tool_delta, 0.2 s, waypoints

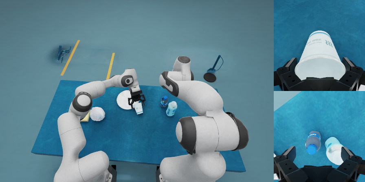R 260 889 626, 1 100 8, 80 4 -60, 85. L 4 1097 594, 20 75 -63, -95 0 -30, 85. Camera 1134, 0 82 57, 100 1 0

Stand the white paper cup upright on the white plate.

R503504495500500500499 L500500500500500500501
